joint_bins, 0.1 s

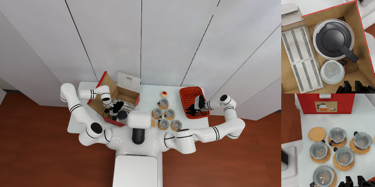R joints 20 46 -126 -68 131 73 -100, 288 -357 194, 10 49 -86, 98 -19 0, 17. L joints -62 -56 153 114 -82 -70 48, 266 247 158, 5 9 -99, -85 53 0, 16. Camera -180 -20 1355, 46 3 -89, 7 -100 1

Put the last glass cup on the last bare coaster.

128 128 128 128 128 128 128 73 128 127 128 128 128 128 128 70
